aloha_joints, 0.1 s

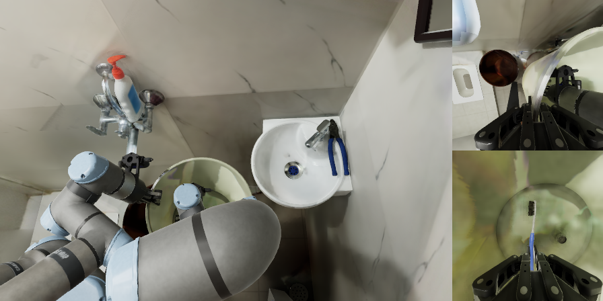R joints 124 -54 130 -161 -80 22, 253 128 -146, -16 10 -98, 19 -97 -13, 11. L joints 66 -108 150 -135 -101 -33, 283 227 46, -3 -20 -98, 15 -97 19, 13. Camera 172 -126 901, 35 17 -92, 20 -97 -11
[1.156, -1.886, 2.624, -2.364, -1.762, -0.572, 0.15, 2.165, -0.939, 2.262, -2.817, -1.397, 0.380, 0.13]

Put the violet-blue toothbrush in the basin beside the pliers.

[1.156, -1.886, 2.624, -2.364, -1.762, -0.572, 0.00, 2.165, -0.946, 2.265, -2.812, -1.396, 0.379, 0.00]
